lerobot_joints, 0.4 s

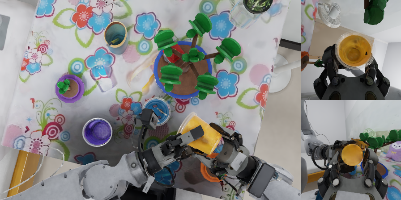R joints -62 -34 9 -92 -62 -13 -67, 267 -78 204, 31 86 40, 94 -33 -3, 72. L joints 91 -62 -32 -104 -28 -24 3, 272 -67 192, 66 -75 9, 22 31 92, 76. Camera 281 65 849, 6 0 -100, 24 -97 2
{"right_j1.pos": -61.5, "right_j2.pos": -34.3, "right_j3.pos": 8.9, "right_j4.pos": -91.6, "right_j5.pos": -61.7, "right_j6.pos": -12.9, "right_j7.pos": -67.3, "right_grip.pos": 59, "left_j1.pos": 91.1, "left_j2.pos": -62.4, "left_j3.pos": -32.4, "left_j4.pos": -104.3, "left_j5.pos": -27.8, "left_j6.pos": -24.4, "left_j7.pos": 2.5, "left_grip.pos": 63}

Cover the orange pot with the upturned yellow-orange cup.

{"right_j1.pos": -61.6, "right_j2.pos": -34.3, "right_j3.pos": 8.9, "right_j4.pos": -91.6, "right_j5.pos": -61.7, "right_j6.pos": -12.9, "right_j7.pos": -67.2, "right_grip.pos": 42, "left_j1.pos": 91.1, "left_j2.pos": -62.4, "left_j3.pos": -32.4, "left_j4.pos": -104.3, "left_j5.pos": -27.8, "left_j6.pos": -24.5, "left_j7.pos": 2.5, "left_grip.pos": 57}
